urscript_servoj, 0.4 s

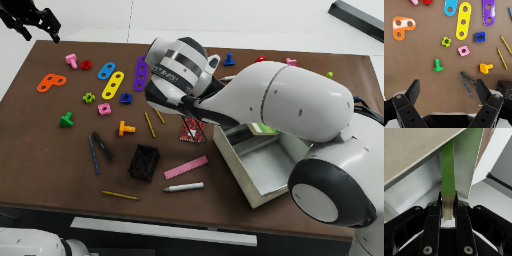R joints 31 29 17 -81 -34 62 35, 439 -151 186, -15 -79 -60, 30 -61 73, 16. L joints -1 -1 4 -92 -1 93 9, 558 464 340, 3 -1 -100, -7 -100 1, 87. Camera -8 -38 847, 51 6 -86, 9 -100 -2
servoj([0.5489, 0.5027, 0.2992, -1.4219, -0.5970, 1.0744, 0.6099]) # right
rq_move(208) # right
servoj([-0.0217, -0.0113, 0.0613, -1.5991, -0.0150, 1.6216, 0.1588]) # left
rq_move(1) # left

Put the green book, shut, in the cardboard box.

servoj([0.5294, 0.4941, 0.3028, -1.4850, -0.5903, 1.1283, 0.6082]) # right
rq_move(255) # right
